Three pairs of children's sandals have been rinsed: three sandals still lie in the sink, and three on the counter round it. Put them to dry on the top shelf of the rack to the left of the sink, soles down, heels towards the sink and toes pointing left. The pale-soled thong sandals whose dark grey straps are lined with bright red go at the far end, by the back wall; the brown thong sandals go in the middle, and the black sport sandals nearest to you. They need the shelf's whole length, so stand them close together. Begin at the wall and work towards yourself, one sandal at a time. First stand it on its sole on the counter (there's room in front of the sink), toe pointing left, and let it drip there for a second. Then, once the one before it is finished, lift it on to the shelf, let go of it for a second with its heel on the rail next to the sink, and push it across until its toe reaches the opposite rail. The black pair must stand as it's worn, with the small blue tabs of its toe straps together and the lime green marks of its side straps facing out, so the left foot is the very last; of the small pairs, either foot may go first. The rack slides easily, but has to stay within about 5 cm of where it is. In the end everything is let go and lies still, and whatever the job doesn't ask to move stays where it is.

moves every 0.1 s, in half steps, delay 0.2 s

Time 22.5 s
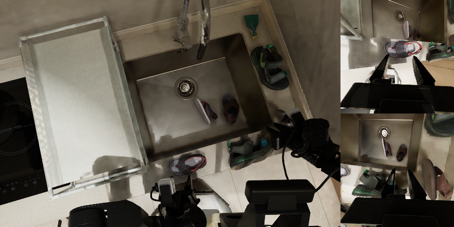C581 R590690268472582551593511534028 L514691226517571568591462516054

R460534523496496498500
R463536522496496498500
R454540527
R445548534498496499500
R462538519
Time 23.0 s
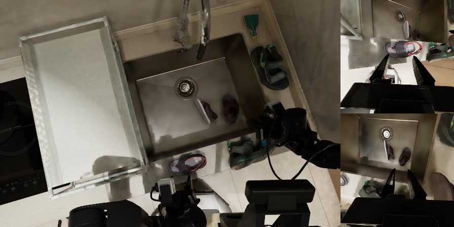C581 R580698275472583549593510537028 L514691226517571568591462516054

R464538520499496497500
R455542525501494498500
R446552527501494498500
R462542515
R462542515498496499500 L500506504
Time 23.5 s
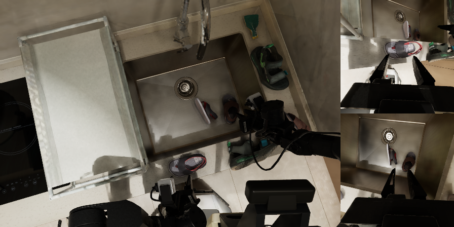C581 R570707282471583547591509539028 L514691226517571568591462516054

R457546521500496500500 L503510510
R449554524503494499500 L500514511
R463546511 L500512506
R463546511 L500518511499498502500
R458548517503496499500 L501522518
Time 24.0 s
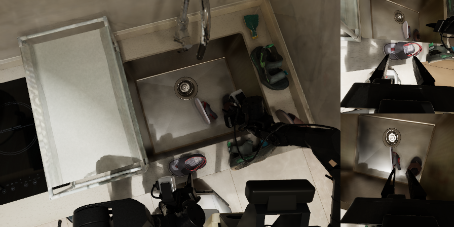C581 R561718286470583546590509542028 L514692227517570569591462516054

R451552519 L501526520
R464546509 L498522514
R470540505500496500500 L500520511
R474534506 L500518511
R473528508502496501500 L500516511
